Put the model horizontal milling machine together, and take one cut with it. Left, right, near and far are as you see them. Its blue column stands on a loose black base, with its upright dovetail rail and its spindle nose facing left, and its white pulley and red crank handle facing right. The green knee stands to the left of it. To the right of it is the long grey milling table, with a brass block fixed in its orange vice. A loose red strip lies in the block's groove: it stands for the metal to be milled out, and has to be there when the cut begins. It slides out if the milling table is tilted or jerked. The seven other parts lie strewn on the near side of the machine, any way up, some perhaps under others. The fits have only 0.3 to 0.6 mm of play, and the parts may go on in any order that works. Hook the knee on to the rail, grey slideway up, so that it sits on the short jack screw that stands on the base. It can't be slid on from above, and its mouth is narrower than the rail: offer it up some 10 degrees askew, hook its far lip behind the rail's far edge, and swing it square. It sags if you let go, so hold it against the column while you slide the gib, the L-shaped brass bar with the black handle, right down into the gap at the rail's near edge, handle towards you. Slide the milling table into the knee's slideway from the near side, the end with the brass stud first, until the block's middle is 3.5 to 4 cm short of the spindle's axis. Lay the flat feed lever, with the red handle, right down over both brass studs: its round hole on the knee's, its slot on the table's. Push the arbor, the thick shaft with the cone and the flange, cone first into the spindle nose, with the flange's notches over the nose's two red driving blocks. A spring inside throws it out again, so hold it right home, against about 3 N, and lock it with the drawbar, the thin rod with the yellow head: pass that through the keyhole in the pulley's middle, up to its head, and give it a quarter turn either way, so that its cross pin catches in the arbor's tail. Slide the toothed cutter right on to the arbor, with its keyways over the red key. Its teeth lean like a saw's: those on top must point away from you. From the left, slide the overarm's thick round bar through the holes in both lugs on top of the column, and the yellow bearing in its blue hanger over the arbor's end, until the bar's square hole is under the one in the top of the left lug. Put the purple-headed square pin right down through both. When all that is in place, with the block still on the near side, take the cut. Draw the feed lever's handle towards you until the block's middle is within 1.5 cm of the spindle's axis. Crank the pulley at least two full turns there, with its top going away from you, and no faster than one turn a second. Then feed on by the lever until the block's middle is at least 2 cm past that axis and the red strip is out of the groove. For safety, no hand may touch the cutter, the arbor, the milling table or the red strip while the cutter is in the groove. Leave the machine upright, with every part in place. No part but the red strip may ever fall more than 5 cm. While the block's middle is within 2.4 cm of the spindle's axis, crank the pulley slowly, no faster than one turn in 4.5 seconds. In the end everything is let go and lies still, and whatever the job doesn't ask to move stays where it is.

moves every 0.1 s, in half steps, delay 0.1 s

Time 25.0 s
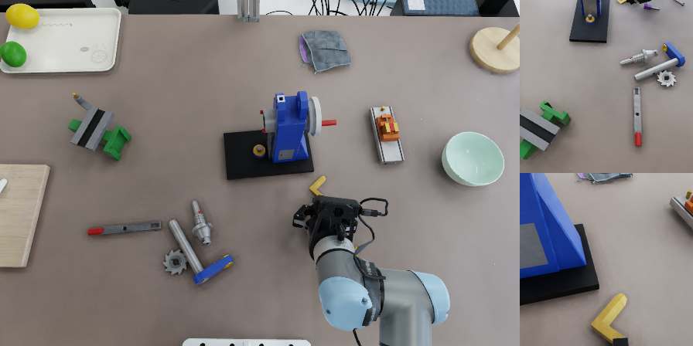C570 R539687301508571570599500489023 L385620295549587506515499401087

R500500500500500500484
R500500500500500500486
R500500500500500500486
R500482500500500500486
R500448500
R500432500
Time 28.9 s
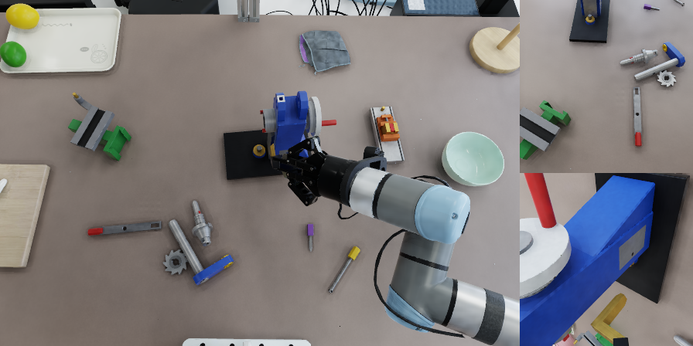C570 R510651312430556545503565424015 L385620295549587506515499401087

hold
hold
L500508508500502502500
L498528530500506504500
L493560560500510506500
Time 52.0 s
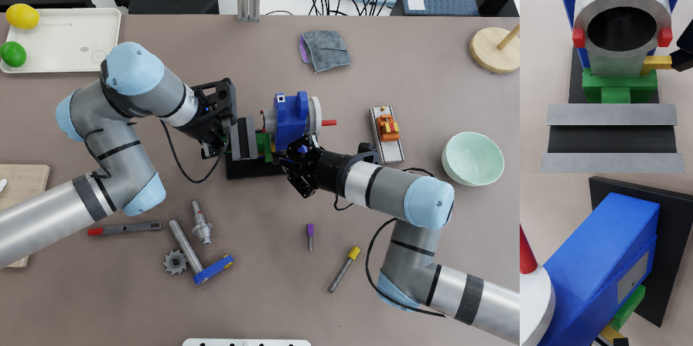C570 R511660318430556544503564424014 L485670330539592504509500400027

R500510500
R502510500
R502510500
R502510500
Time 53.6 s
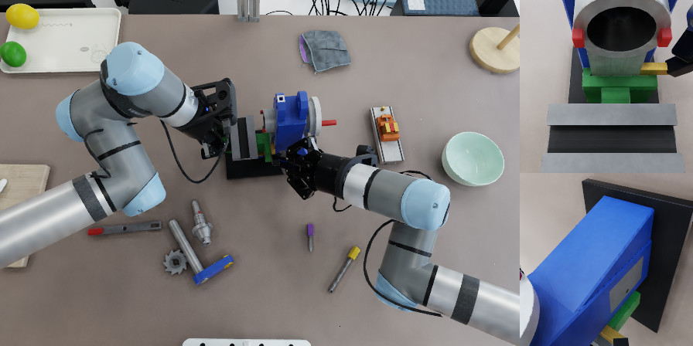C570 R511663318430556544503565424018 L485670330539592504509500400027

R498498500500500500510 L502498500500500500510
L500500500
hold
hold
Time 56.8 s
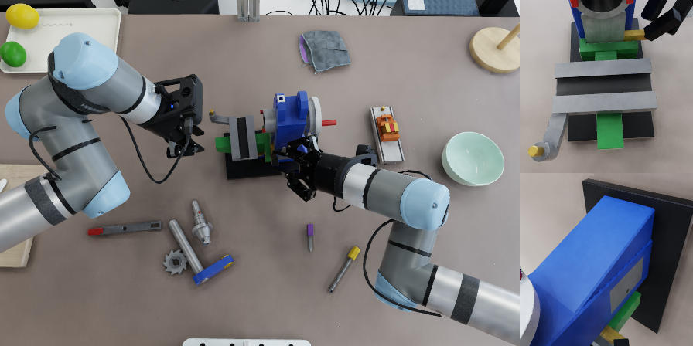C570 R511663318430556544503565424033 L471664327539592504502503400037

L490542430528566506500
L488544423532574506500
L485546417535582508500
L483546413537586508500
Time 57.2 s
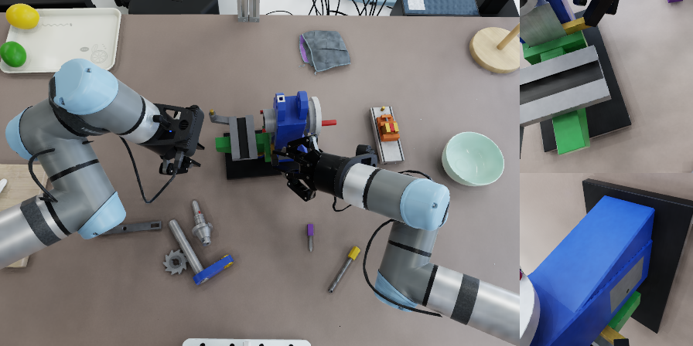C570 R511663318430556544503565424033 L470668319537593504476514404037

L483544411537588508500
L483540411537586508500
L483536415535584508500
L483532419533580508500
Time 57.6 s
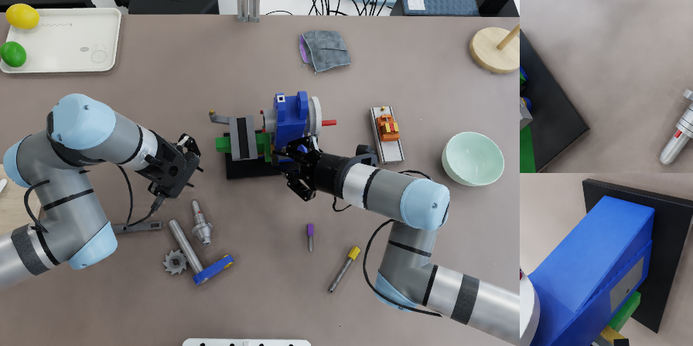C570 R511663318430556544503565424033 L467674309536593505444526421037

L484528427528572506500
L486524435524564507500
L489518447520552505500
L492512460516538503500
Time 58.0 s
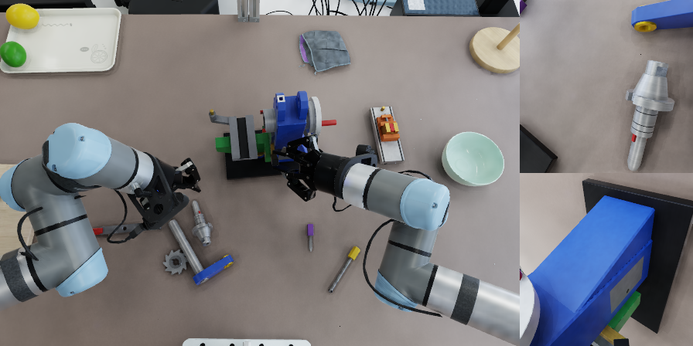C570 R511663318430556544503565424033 L465677301535594506422532446037

L494508472510524501500
L497504482506514502500
L499502490502508500500
L502500494
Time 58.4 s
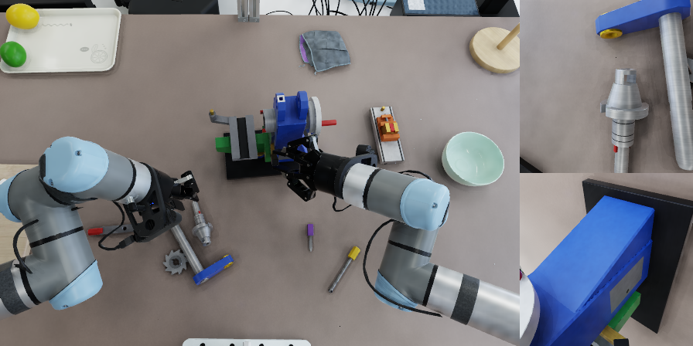C570 R511663318430556544503565424033 L464679297534594507416534458037

L502500496
L502500496
hold
hold
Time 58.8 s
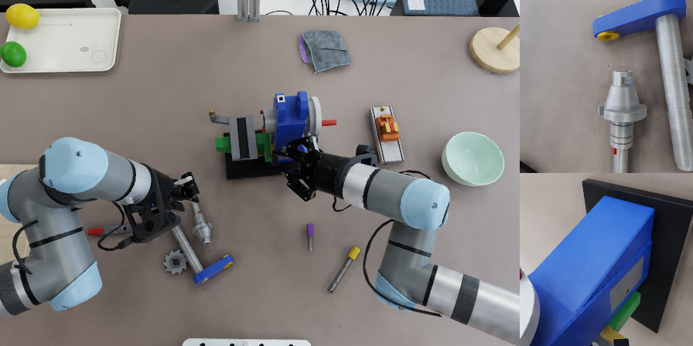C570 R511663318430556544503565424033 L465678297535594506415534459037

hold
L504504496496500496500
L515508487485504489500
L525512477471510478500
L528508468456516468500
L524500463448522463500
L512490459448524463500
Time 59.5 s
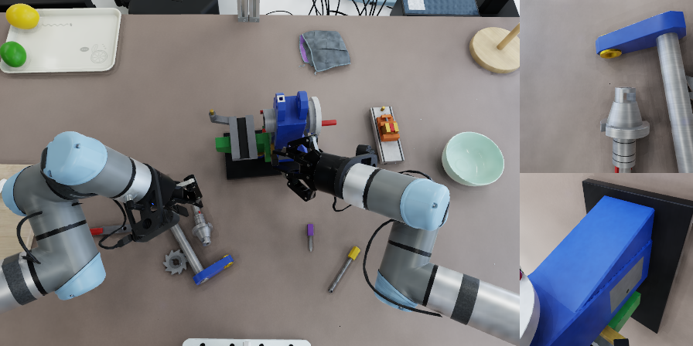C570 R511663318430556544503565424033 L467680293542591495417536458037

L500486466456522468500
L495486478471516480500
L493488488481510487500
L496492496492504494500
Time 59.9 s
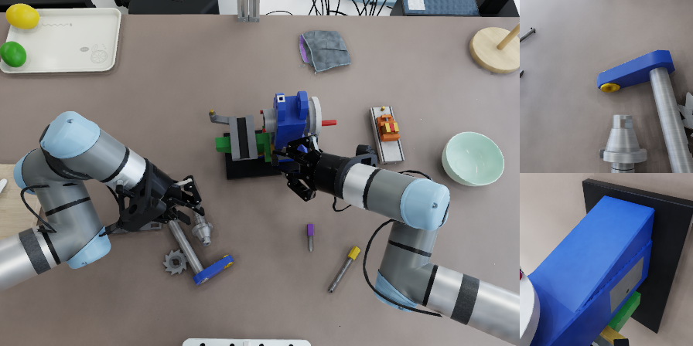C570 R511663318430556544503565424033 L468679289552581474418539459037

L498496502
L498496504
L498498506
L498498506
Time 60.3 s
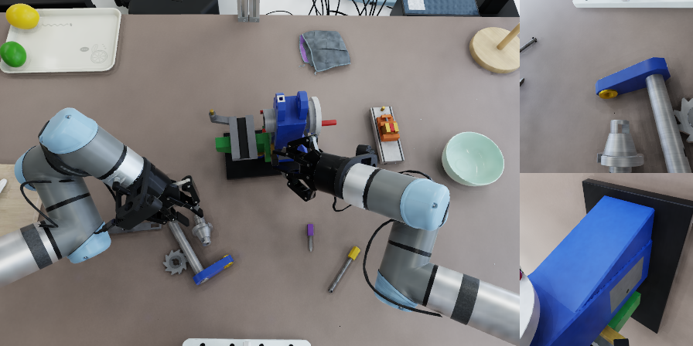C570 R511663318430556544503565424033 L468679288553580471418540459037

L500498504
hold
hold
L506516498
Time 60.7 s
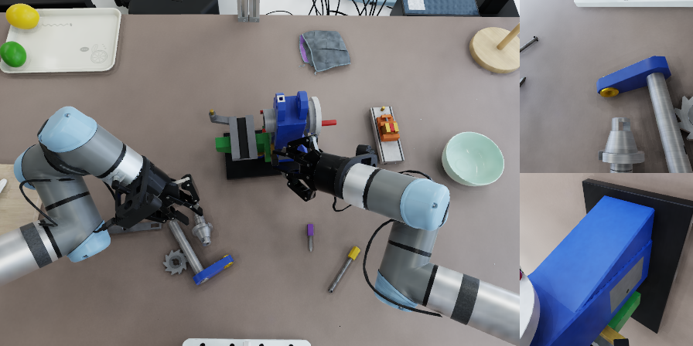C570 R511663318430556544503565424033 L468678289553580471418540459037

L514542493
L517556489
L515552487
L511538487
L507524490
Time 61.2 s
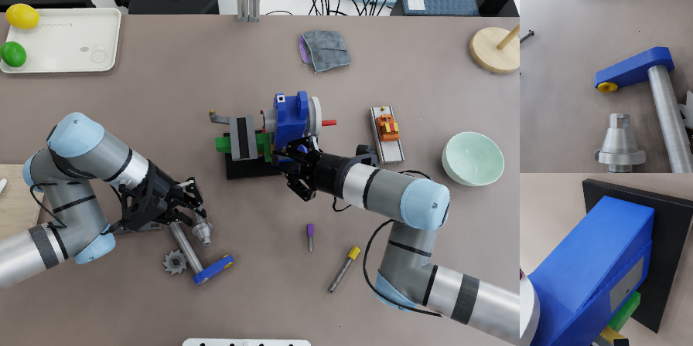C570 R511663318430556544503565424033 L469683288553580472418540459037

L504514492
L504508494
L502504494
L502502494
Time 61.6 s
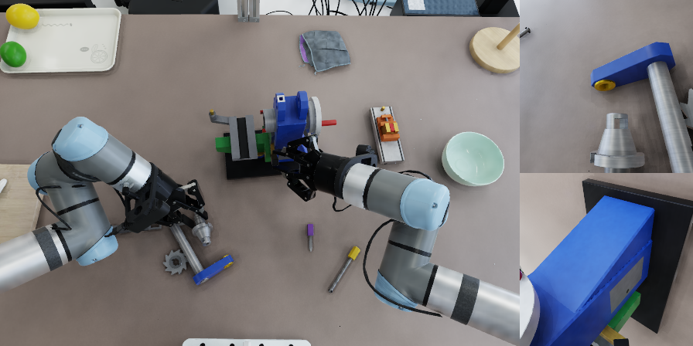C570 R511663318430556544503565424033 L470685288553580472418540459037

L502502496
hold
hold
hold
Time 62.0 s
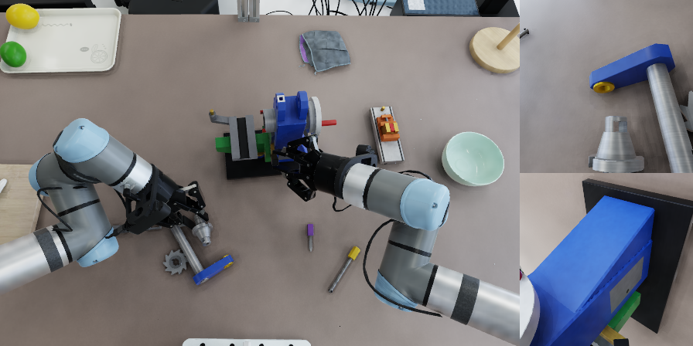C570 R511663318430556544503565424033 L470686287553580471418540459037

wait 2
L500498502500500500463
L500498502500500500463
L498498502500500500463
hold
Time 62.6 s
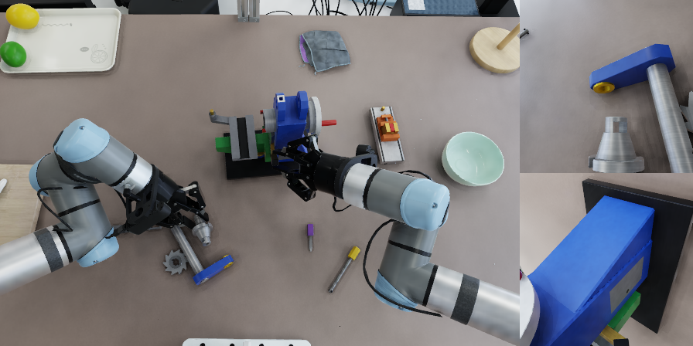C570 R511663318430556544503565424033 L470686287553580471418540459032

L498498500500500500472
L498498502500500500478
L498498502500500500478
L500500500500500500478
L500482500
L500450498
L500432498
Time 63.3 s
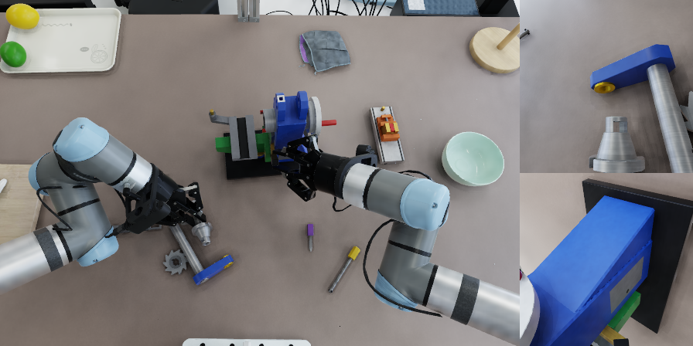C570 R511663318430556544503565424033 L470685287553580471418540459022

L500440498
L500456498
L500476498
L500488500
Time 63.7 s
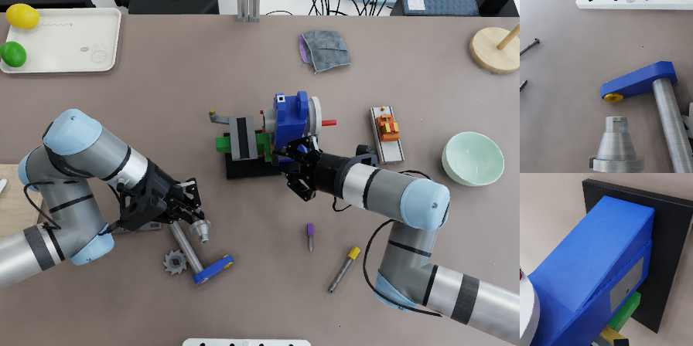C570 R511663318430556544503565424033 L470678287553580471418540459022

L500496500
hold
hold
hold
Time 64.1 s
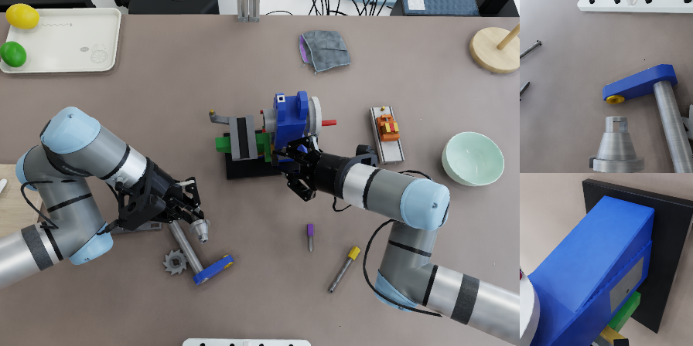C570 R511663318430556544503565424033 L470677287553580471418540459022

hold
R500500498498502500500
R502498498492506500500
R502498496484512499500
R504496494472522500500
R507496490462530498500
R511492485452540499500
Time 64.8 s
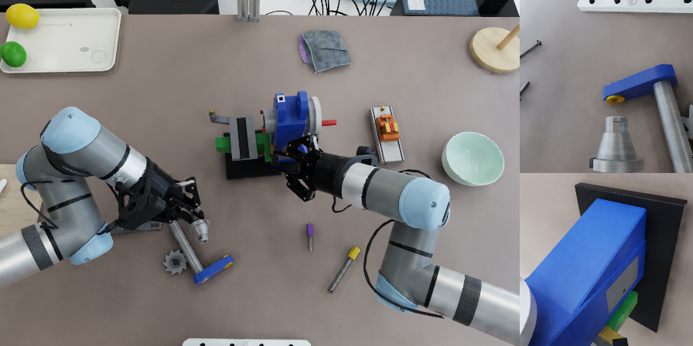C570 R511662318432559544500560420033 L470677287553580471418540459022

R519488481446550499500
R529484476440558497500
R540478470438568497500
R552474465436574496500
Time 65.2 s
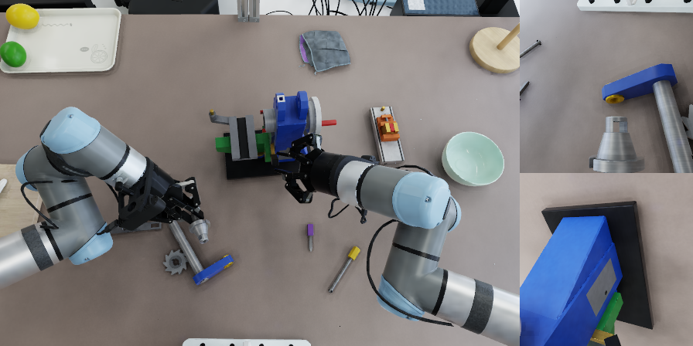C570 R513661315441569542483541410033 L470677287553580471418540459022

R562470458438580496500
R571464452440582495500
R579460449444584495500
R585458445450582493500
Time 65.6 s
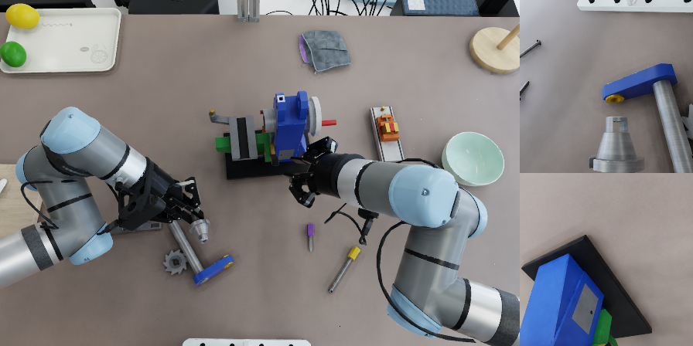C570 R519658311455581539455518412033 L470677287553580471418540459022

R585456447456580492500
R583458447461574492500
R578460454470564494500
R566466460476554493500
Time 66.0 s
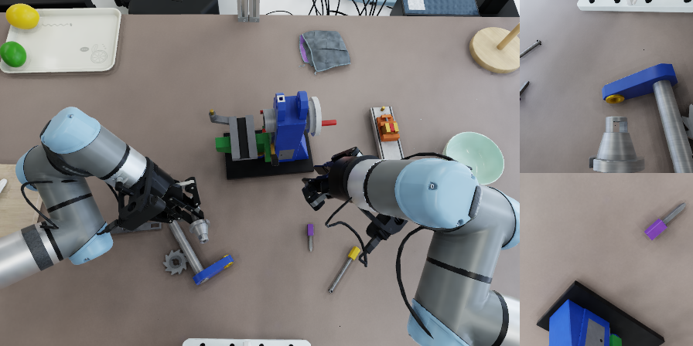C570 R529653304470589534429503430033 L470677287553580471418540459022

R548474471484540495500
R533484480490526497500
R519490489494514498500
R510494495498508500500
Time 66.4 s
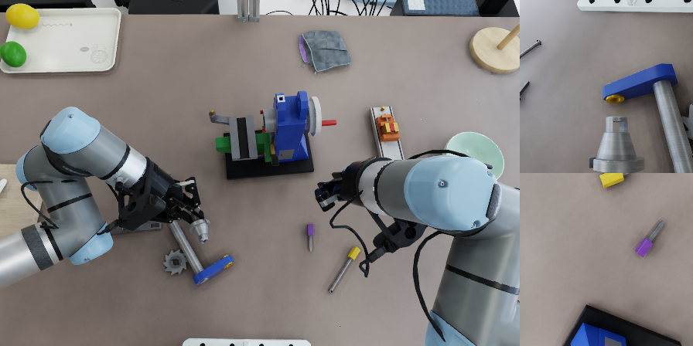C570 R536650300478592532417500444033 L470677287553580471418540459022

R504498498
hold
hold
hold
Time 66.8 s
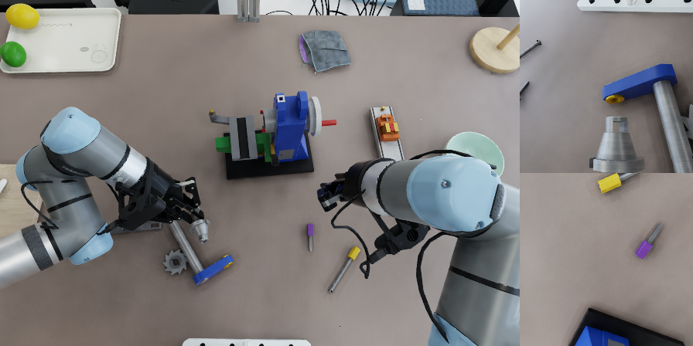C570 R537650300479593532416500446033 L470677287553580471418540459022

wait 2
R500504498498500500500
R506516494490508503500
R515536487480518505500
R527558478468534506500
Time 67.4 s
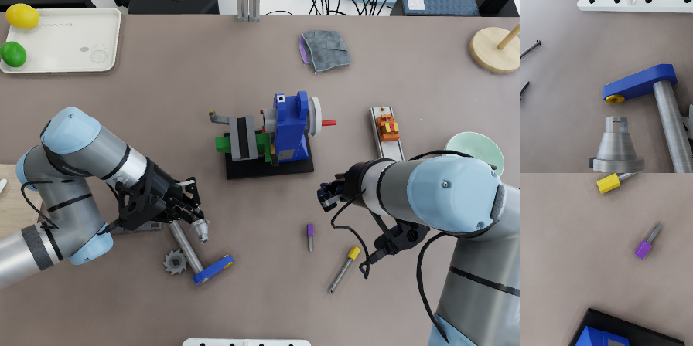C570 R537650299479593531415499447033 L470677287553580471418540459022

R540578472458548508500
R552594463448562509500
R562602456438574507500
R569606450432582506500
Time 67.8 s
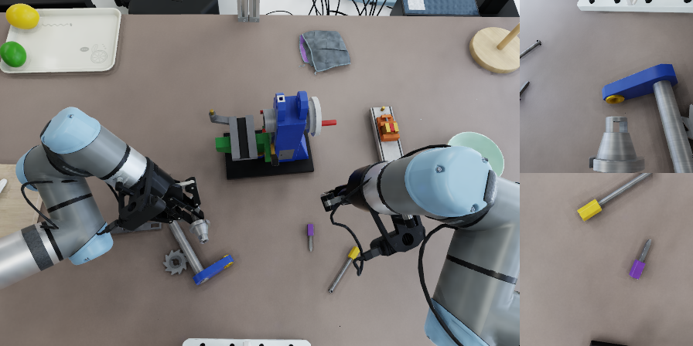C570 R541658296480596519408488464033 L470677287553580471418540459022

R575602446428590502500
R579594443426594500500
R579584441428594496500
R577570444430592494500
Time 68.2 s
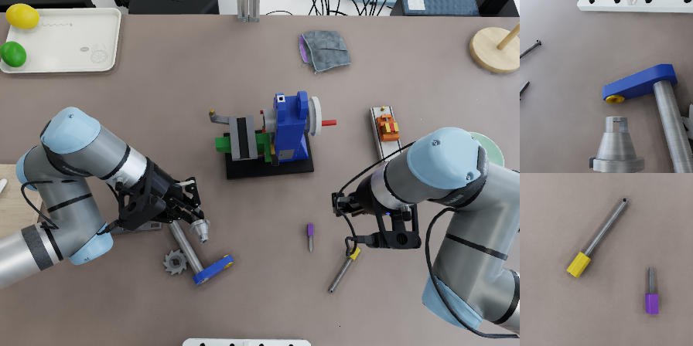C570 R549671289481598498402481503033 L470677287553580471418540459022

R571556450433586490500
R562544456441576489500
R552532465451564489500
R539520476463546492500
